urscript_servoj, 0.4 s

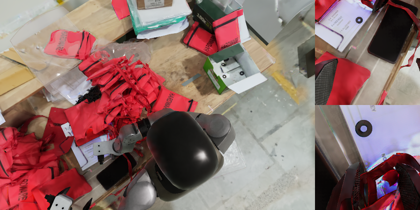R joints -71 22 63 35 71 58 -30, 179 210 24, 20 48 -86, 92 -38 0, 34. L joints 71 68 54 15 -50 -25 -87, 80 342 151, 39 -54 -75, -82 -58 -1, 82. Camera 24 53 876, 25 -13 -96, -52 -86 -2
servoj([-1.2454, 0.3860, 1.1061, 0.6127, 1.2389, 1.0042, -0.5248]) # right
rq_move(151) # right
servoj([1.2337, 1.1842, 0.9368, 0.2552, -0.8658, -0.4382, -1.5125]) # left
rq_move(1) # left

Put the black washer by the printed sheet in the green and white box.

servoj([-1.2564, 0.4054, 1.1057, 0.5809, 1.2271, 0.9987, -0.5299]) # right
rq_move(150) # right
rq_move(0) # left
